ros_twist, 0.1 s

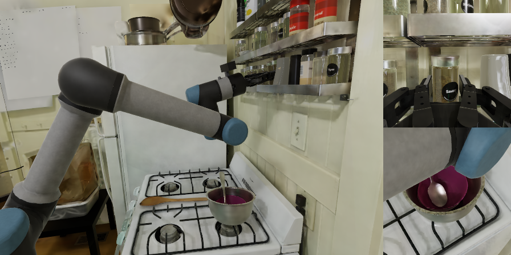R 795 19 540, 93 -27 25, -28 -96 -1, 39. Camera 262 -520 517, 38 90 -22, 92 -40 -4

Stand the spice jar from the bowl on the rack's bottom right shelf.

twist: {linear: {x: 0.010, y: -0.002, z: -0.006}, angular: {x: 0.02, y: 0.15, z: 0.04}}
gripper: {position: 0.000}
